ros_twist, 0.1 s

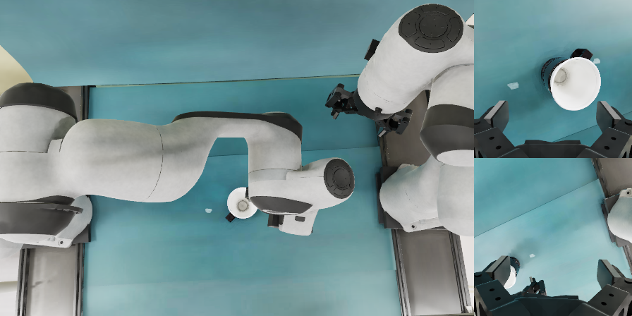R 100 -244 400, -2 -1 -100, -43 -90 2, 85. L -13 -79 167, 4 30 -95, 18 94 30, 84. Camera -157 6 1180, 24 -1 -97, -4 -100 0

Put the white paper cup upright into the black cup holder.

right_twist: {linear: {x: 0.000, y: 0.000, z: 0.000}, angular: {x: 0.00, y: 0.00, z: 0.00}}
right_gripper: {position: 0.085}
left_twist: {linear: {x: 0.000, y: 0.000, z: 0.000}, angular: {x: 0.00, y: 0.00, z: 0.00}}
left_gripper: {position: 0.085}
